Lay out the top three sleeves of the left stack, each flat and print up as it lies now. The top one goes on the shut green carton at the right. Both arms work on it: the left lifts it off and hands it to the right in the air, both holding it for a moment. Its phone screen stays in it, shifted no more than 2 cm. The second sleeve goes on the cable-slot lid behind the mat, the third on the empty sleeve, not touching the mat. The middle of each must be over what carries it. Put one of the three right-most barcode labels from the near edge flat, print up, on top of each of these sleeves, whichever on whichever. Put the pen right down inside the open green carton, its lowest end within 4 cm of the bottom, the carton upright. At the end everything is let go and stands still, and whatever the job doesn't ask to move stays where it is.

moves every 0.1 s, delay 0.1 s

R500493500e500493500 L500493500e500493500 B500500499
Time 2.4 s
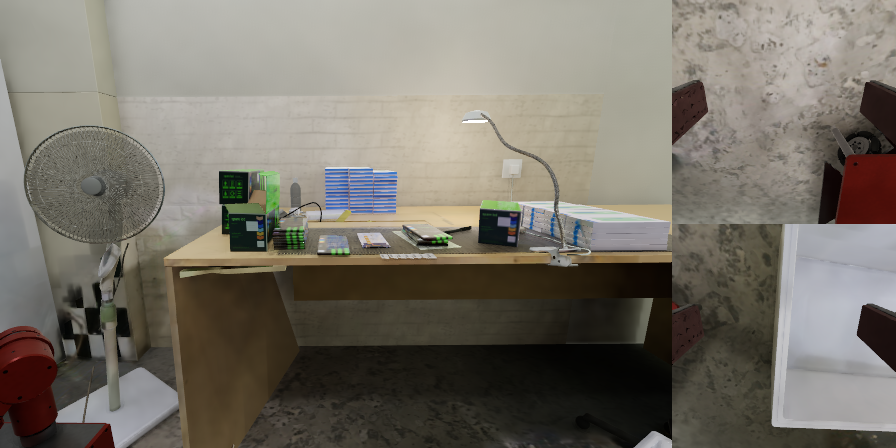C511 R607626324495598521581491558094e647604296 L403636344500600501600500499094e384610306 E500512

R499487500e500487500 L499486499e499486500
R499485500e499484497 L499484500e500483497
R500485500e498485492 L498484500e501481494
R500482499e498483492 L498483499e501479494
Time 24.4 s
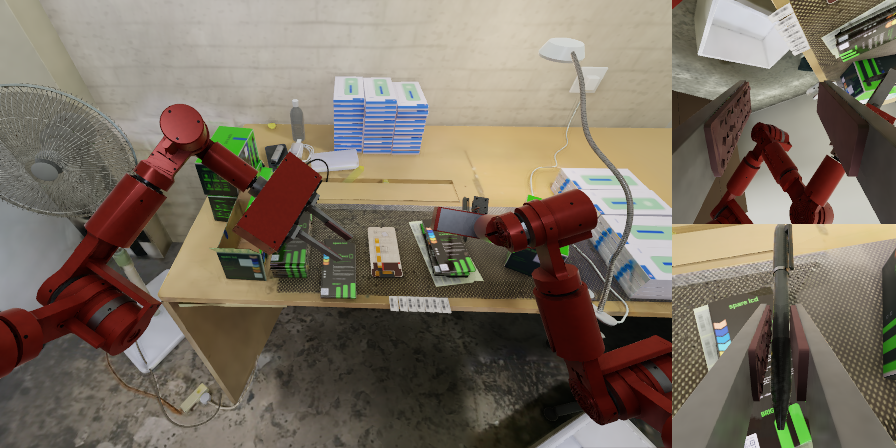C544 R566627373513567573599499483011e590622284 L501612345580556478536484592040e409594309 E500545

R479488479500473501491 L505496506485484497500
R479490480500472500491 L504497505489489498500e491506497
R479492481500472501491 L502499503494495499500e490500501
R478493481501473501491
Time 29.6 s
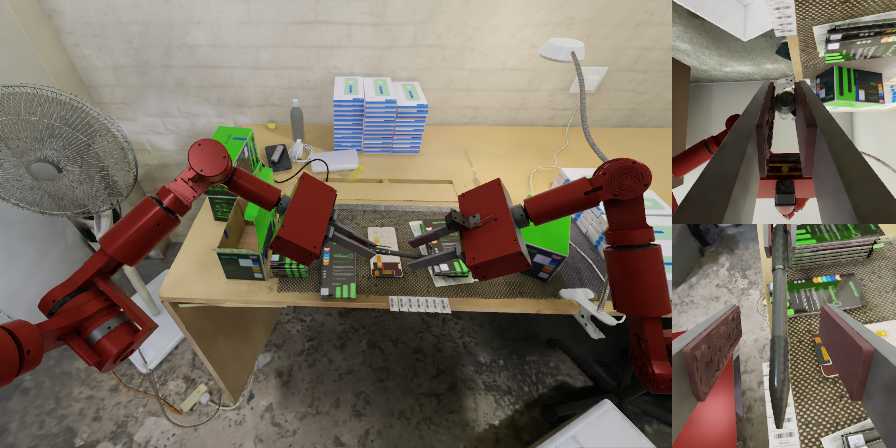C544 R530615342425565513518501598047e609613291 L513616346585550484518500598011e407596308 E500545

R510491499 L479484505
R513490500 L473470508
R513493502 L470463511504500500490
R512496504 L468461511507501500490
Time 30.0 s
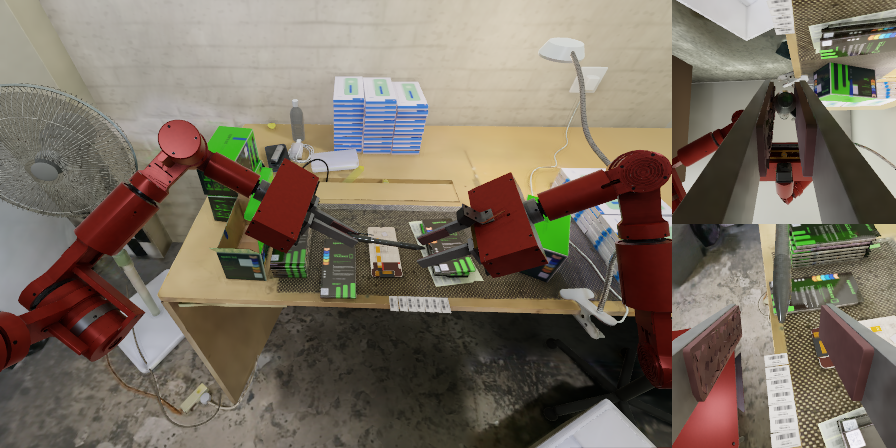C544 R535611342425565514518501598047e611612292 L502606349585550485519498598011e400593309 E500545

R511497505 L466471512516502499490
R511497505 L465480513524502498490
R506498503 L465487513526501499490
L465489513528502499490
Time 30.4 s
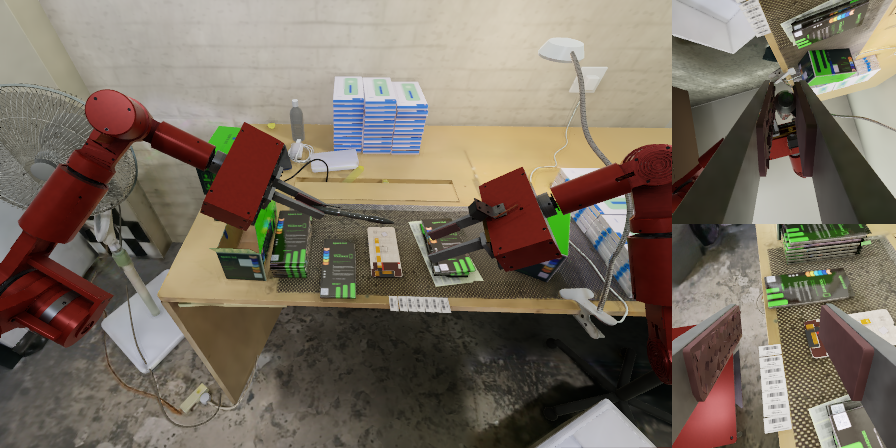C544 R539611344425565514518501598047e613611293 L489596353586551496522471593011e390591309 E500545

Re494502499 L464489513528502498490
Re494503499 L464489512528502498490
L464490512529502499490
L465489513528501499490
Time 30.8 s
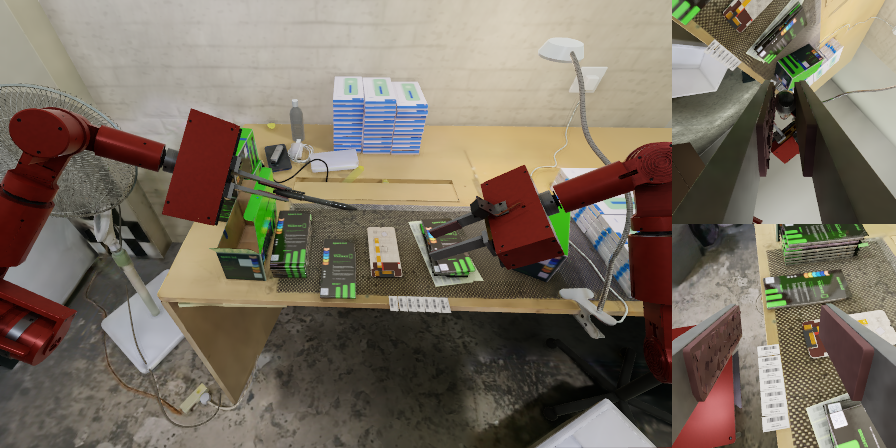C544 R539610344425564514518500598047e612611293 L472590359588545517523429566011e376597302 E500545

L465489513528502498490
L464489512528502498490
L464489511527502499490
L465489511527502500490e491513483
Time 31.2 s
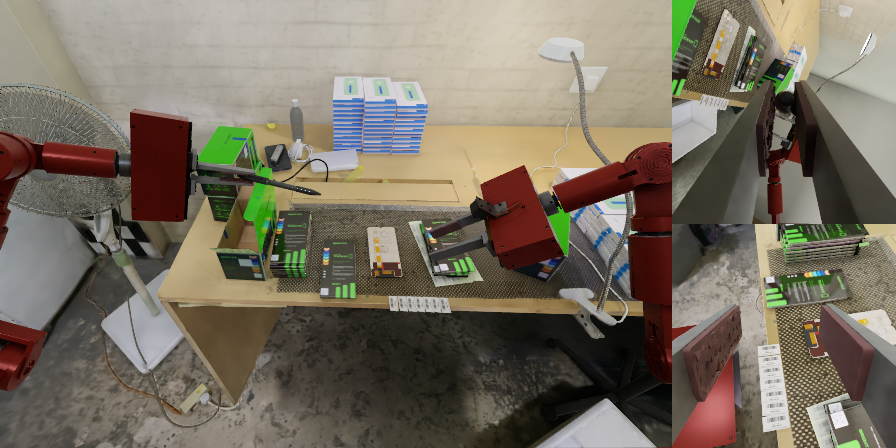C544 R539610344425564514518500598047e612611293 L456585365590531531523407528011e367602295 E500545

L463491511522502504490e490501491
L463493510517502509490
L460493510512502517490
Re494502499 L459494509508501522490
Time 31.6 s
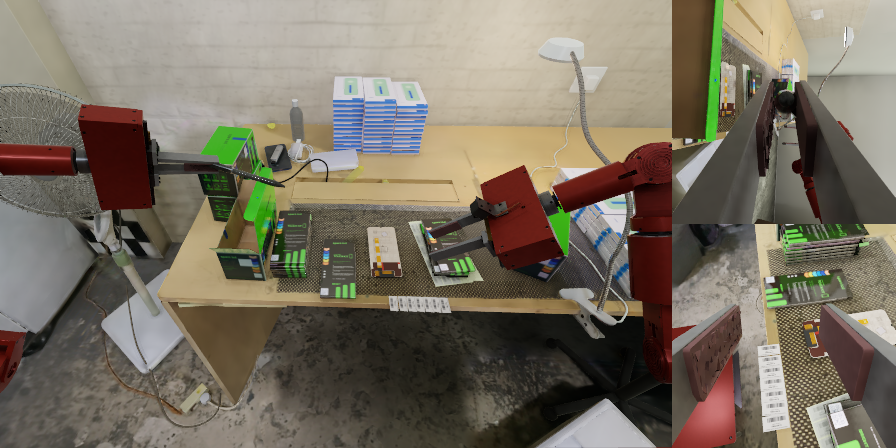C544 R539610344425564514518500598047e611611293 L440582370587535536537407501011e360598293 E500545

Re494502499 L458495509505501526490
L457497509502500528490
L466495508502499522490
L475496506501500516490
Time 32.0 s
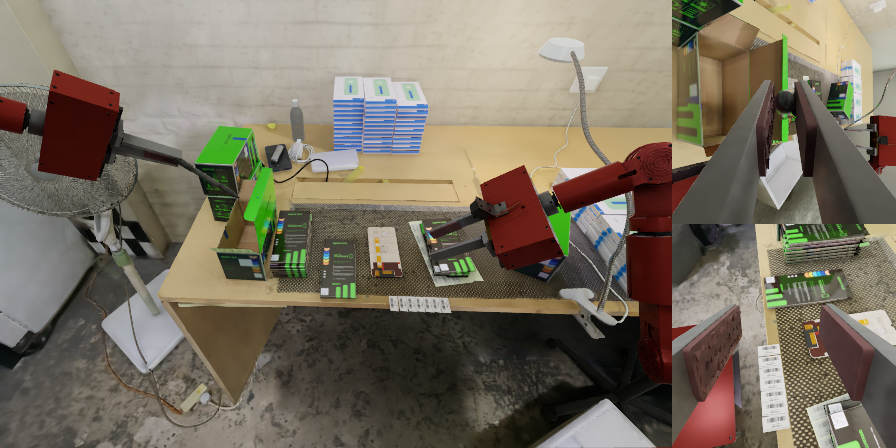C544 R539610344425564514518500598047e610611293 L425581373571560538566425496011e354581298 E500545

L487498503500500509490
L498497501e504499503
Le504504502
hold
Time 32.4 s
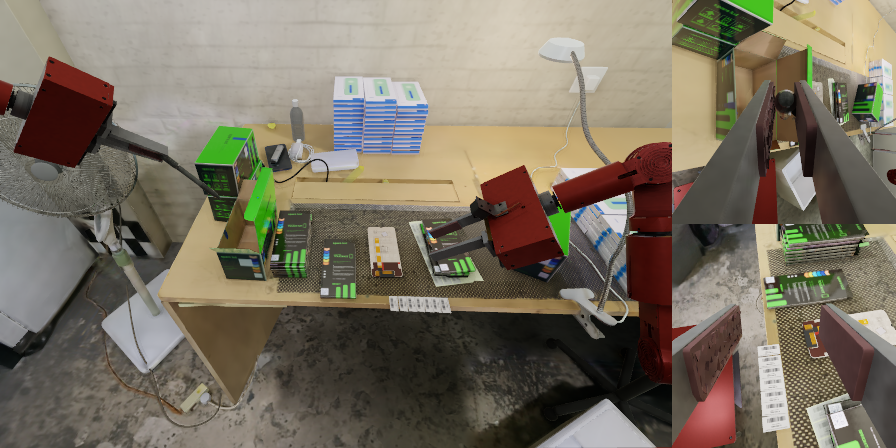C544 R539610344425564514518500598047e610611293 L420581374563567538574433496011e354575300 E500545

hold
hold
R500500500500500500540 L504512500501500504490
R500500500500500500540 L507524500502500508490
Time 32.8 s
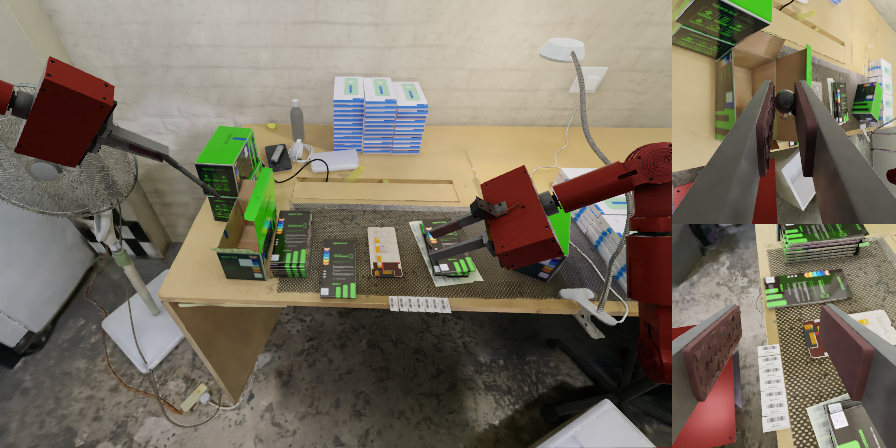C544 R539610344425564514518500598055e610611293 L420582374562568539575434495011e354576300 E500545

R500499500500500500531 L513540499502499513490
R500499500500500500511 L517551500502499517490
L518551499502500513490
L518548499502499509490e517528499
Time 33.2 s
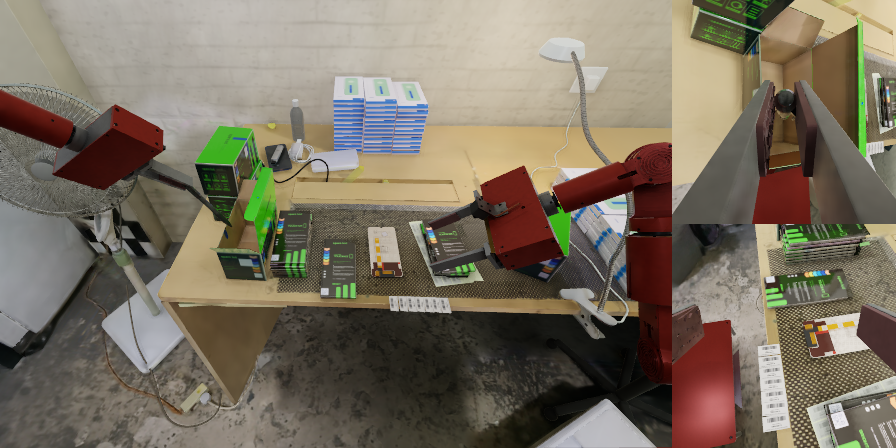C544 R539610344425564514518500598094e610611293 L426600374547578542587451495011e358582301 E500545

L516543499500499505490e515528497
L516538499
L511529500
L507521499
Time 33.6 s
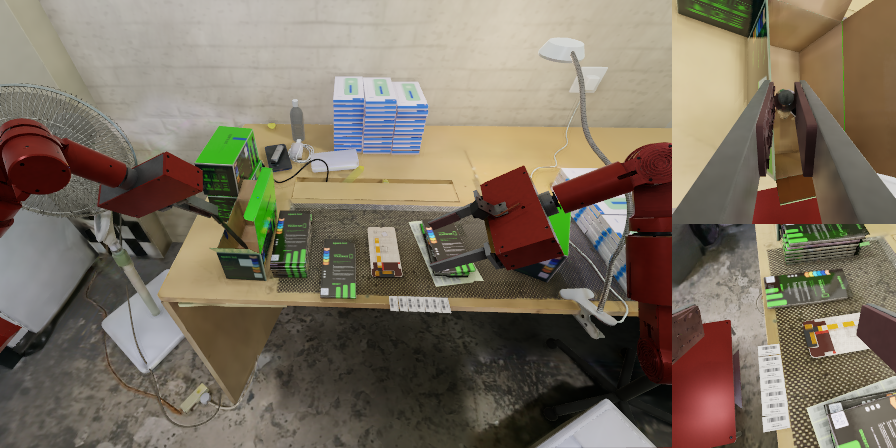C544 R539610344425564514518500598094e610611293 L433620374542581542590456495011e363593299 E500545

L503509500
Re495502499
Re495502499
hold
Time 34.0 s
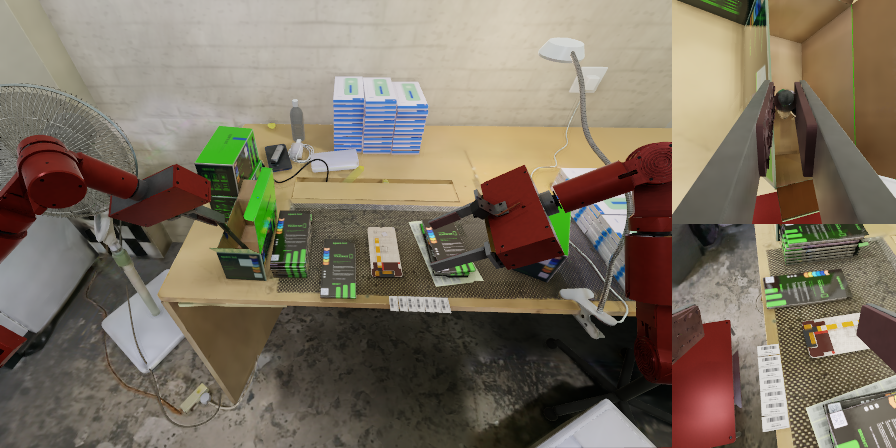C544 R539610344425564514518500598094e609611293 L434622373542580542590456495011e364595298 E500545

hold
hold
L500500500500500500517
L500500500500500500517
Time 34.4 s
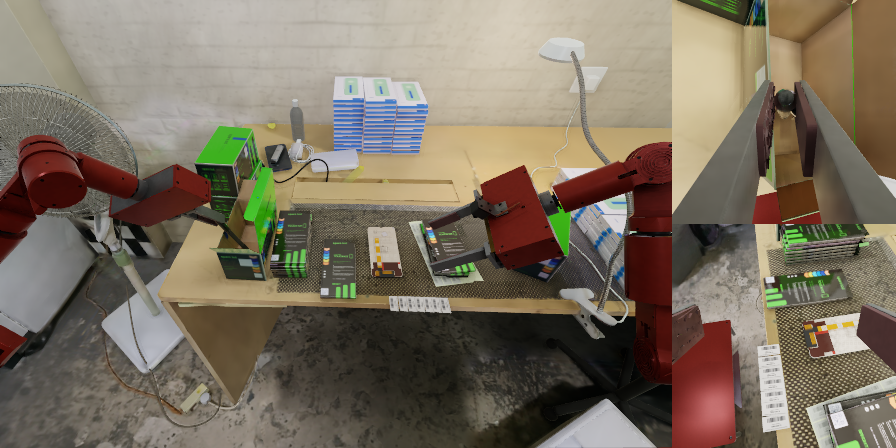C544 R539610344425564514518500598094e609612293 L434622374542580542590456495019e364595298 E500545

L500499500500500500508
hold
hold
hold
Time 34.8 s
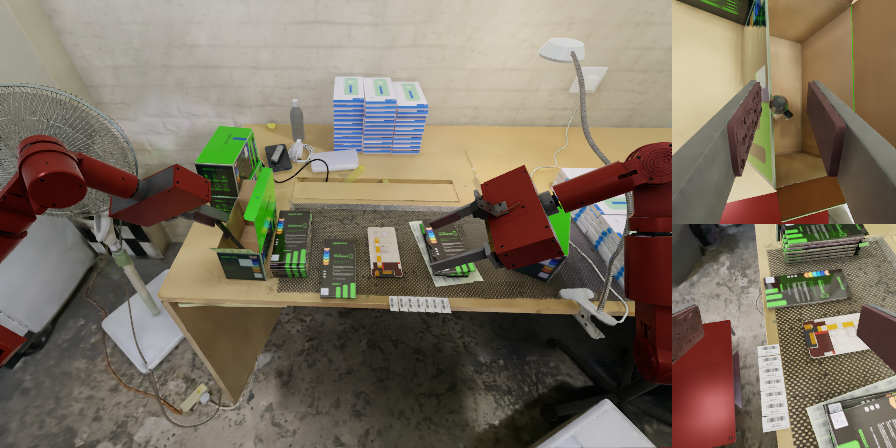C544 R539610344425564514518500598094e609612293 L434622374542580542590456495027e364595298 E500545

L498494499
L495488498
L492481498
L490475497501500502500
L496472496501500508500
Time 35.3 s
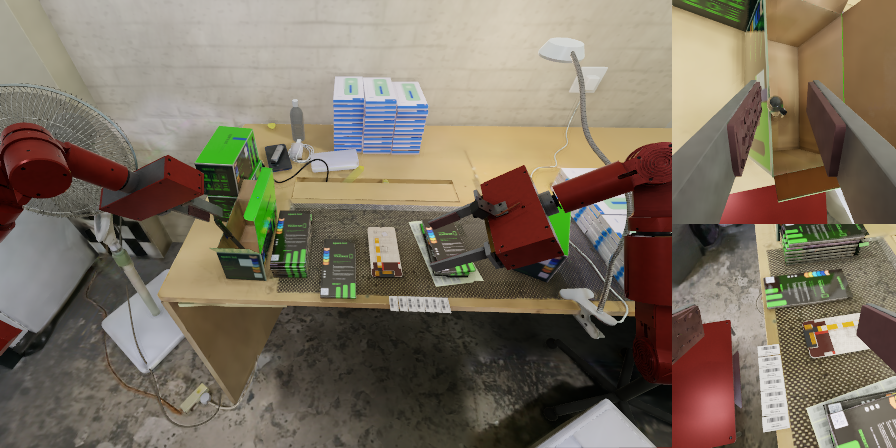C544 R539610344425564514518500598094e609612293 L431614373541581543590457494027e365590301 E500545

L503471496501500514500
L512469496503500521500
L518468496504500526500
L517474497503501521500
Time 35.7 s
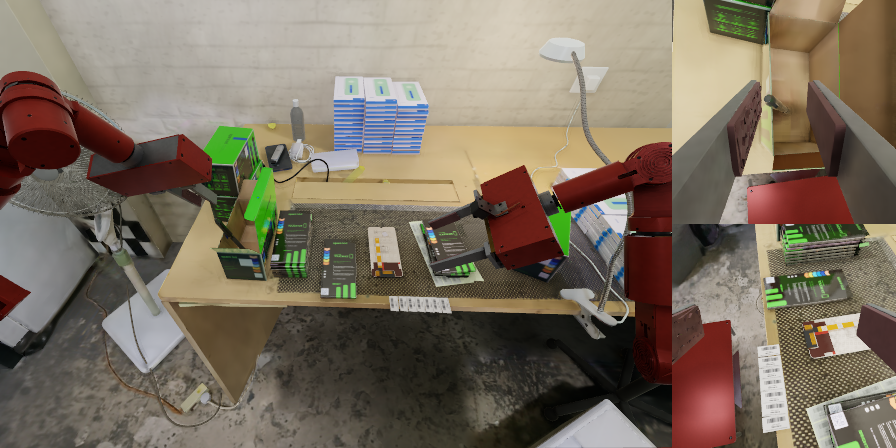C544 R539610344425564514518500598094e609612293 L435602370515588545599486494027e374577310 E500545

L513480498502501515500e544487514
L505490498501500508500e528501506
L503498499
hold
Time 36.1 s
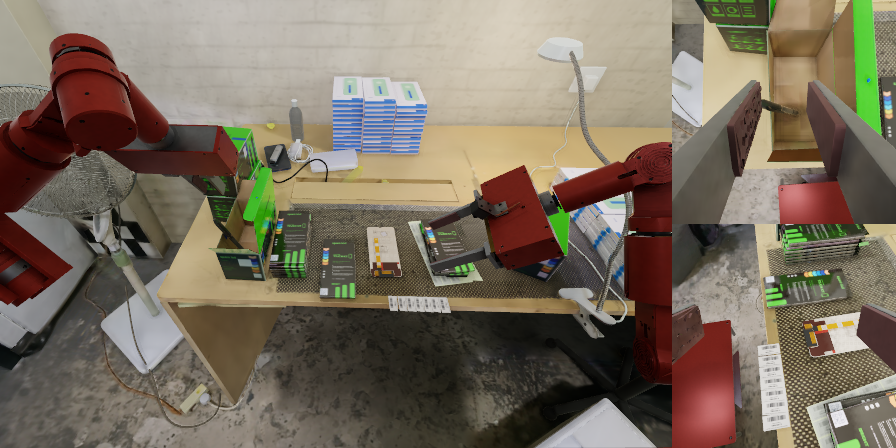C544 R540610344425564514518500598094e609612293 L439597370503588547600500493027e387571316 E500545

hold
hold
L512499498501500499540
L523499496503500499540
L539500494505500500540e540516501
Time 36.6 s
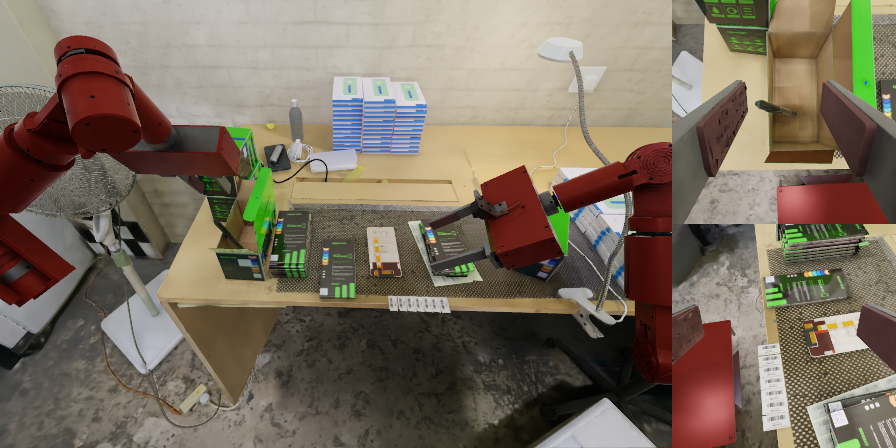C544 R539610344425564514518500598094e609612293 L442597369503587549600500494064e393572316 E500545

L552501492506500500530e555519499
L558501490506501499514
L556500491507501500500
L548507491509500500500e542517490
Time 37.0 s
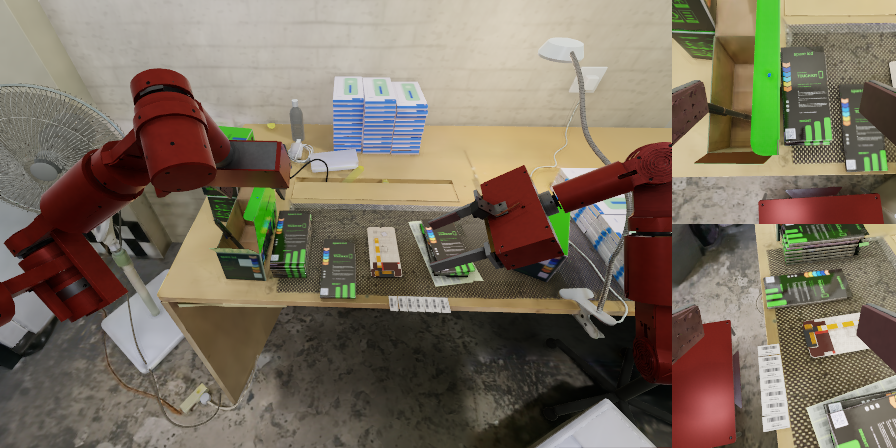C544 R539610344425564514518500598094e609612293 L466598365503582557600500494093e410579315 E500545

L542513492511500499500e535527486
L528529492514500499500
L515541492518500499500
L502550496517500500500e516600431
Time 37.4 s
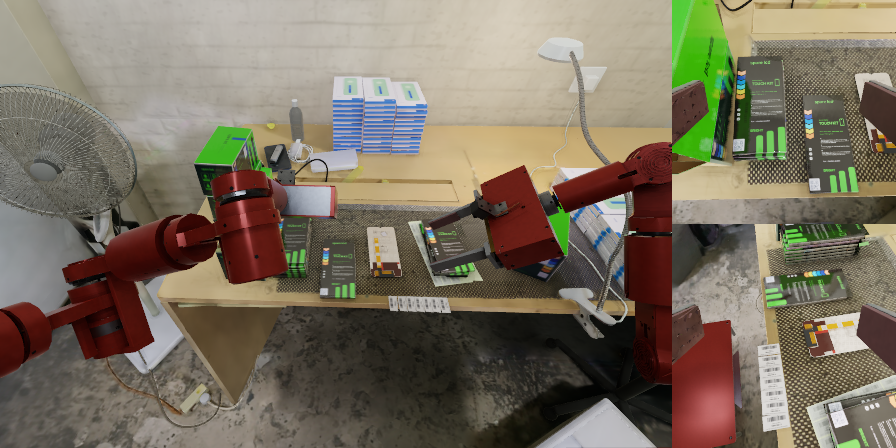C544 R540610344425564514518500598094e609612293 L478609363504567574600501494093e420595305 E500545

L496556496515498499500e505591420
L488551502508496499500
L484545508502496500500
L489529506e494516479
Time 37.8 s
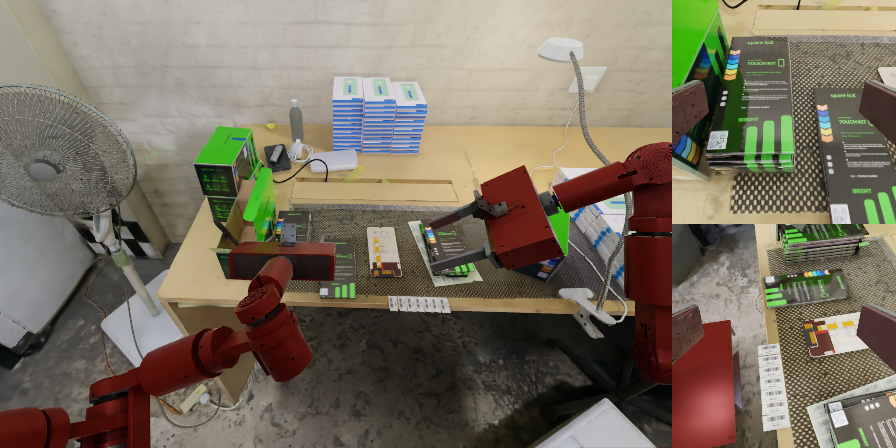C544 R539610344425564514518500598094e609612293 L475630364502555583600499498093e420622283 E500545

L496518501e504513478
L500509499
L499502500
hold
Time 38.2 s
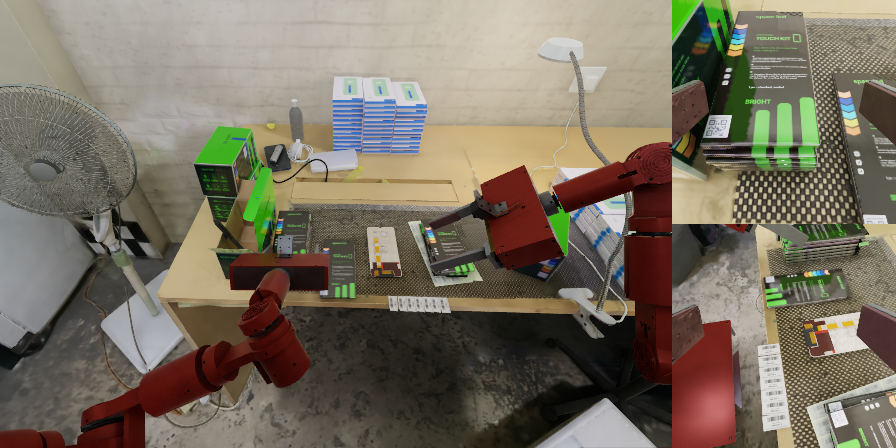C544 R539610344425564514518500598094e609612293 L473635365501556583600500498093e419626278 E500545

hold
L494500501500499500500
L487500502
L491504502
L497507501e504506487
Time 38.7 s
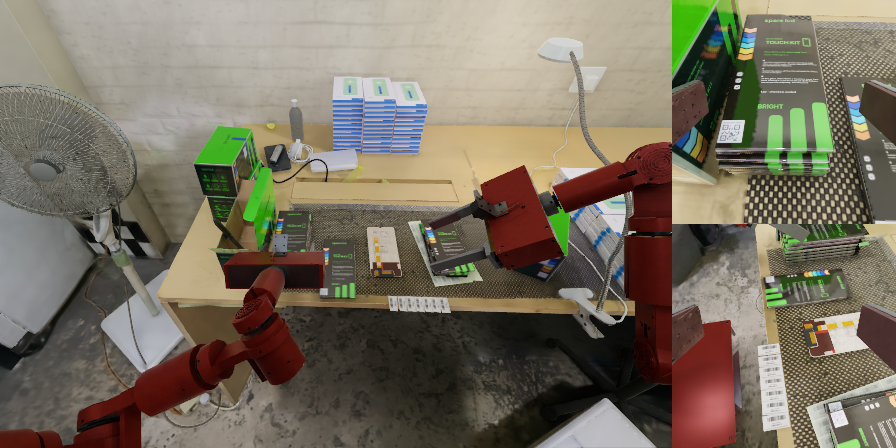C544 R539610344425564514518500598094e609612293 L470635366501555583600500499093e418627277 E500545

L500508500e508507484
L500509499
L499505500
hold
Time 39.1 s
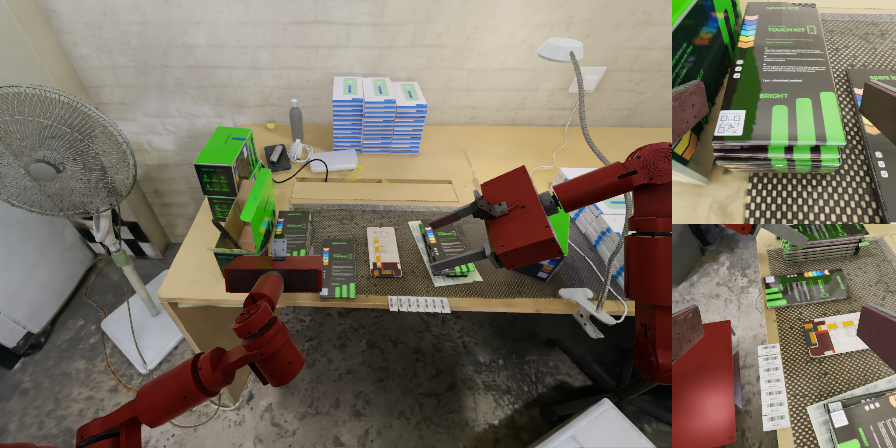C544 R539610344425564514518500598094e609612293 L470638365501556583600500499093e418628274 E500545

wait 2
L500501500
L500503500
L500502500
Le503501496
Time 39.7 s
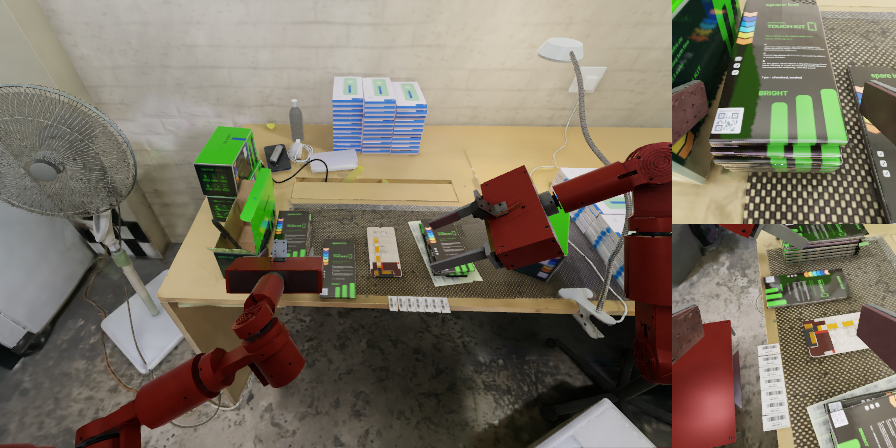C544 R539610344425564514518500598094e609612293 L470639366501556583600500499093e418629273 E500545

Le504501496
hold
hold
hold
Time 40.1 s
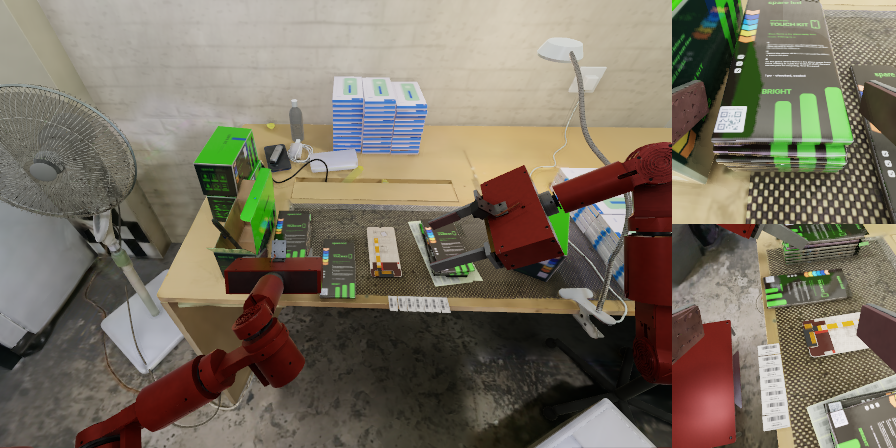C544 R539610344425564514518500598094e609612293 L470639366501556583600500499093e418629273 E500545

L500500500499500500460
L500500500499500500460
L501499500500500500460
L500499500500500500460
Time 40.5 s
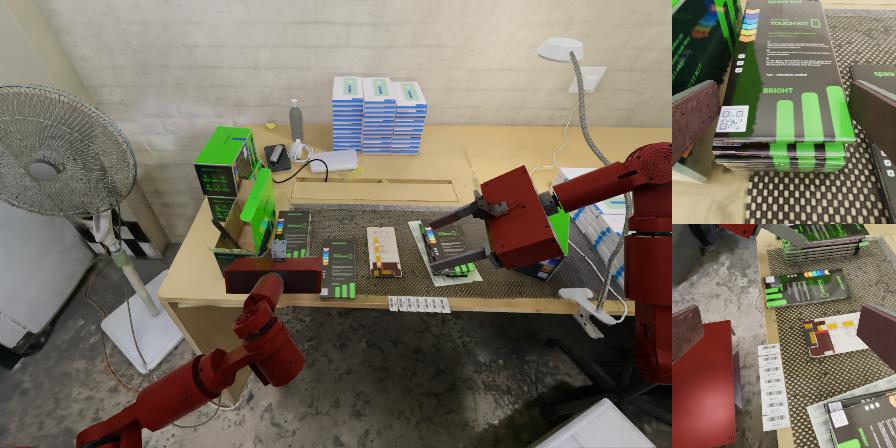C544 R539610344425564514518500598094e609612293 L470639366501556583600500499078e419629273 E500545

L500500500500500500460
L506490498
L512479497
L525475495500506499490
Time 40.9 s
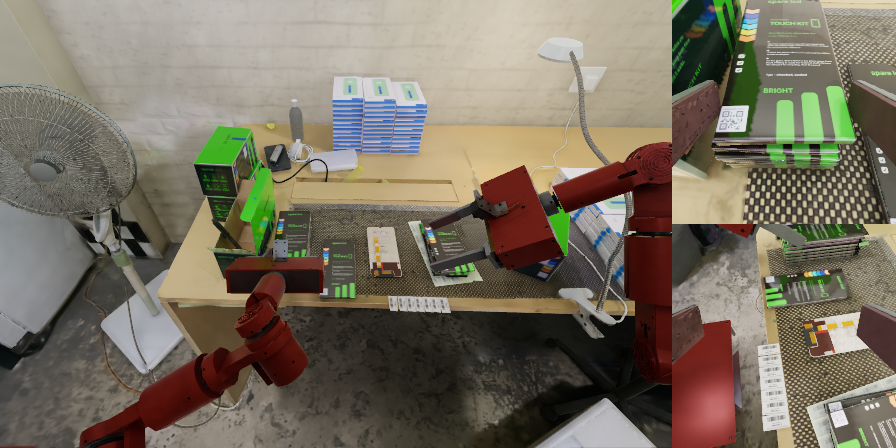C544 R539610344425564514518500598094e609612293 L472636365500557582600500499078e421628274 E500545

L537474493500513499490
L539479493500521500490
L538483494500527500490
L533486495500528500490
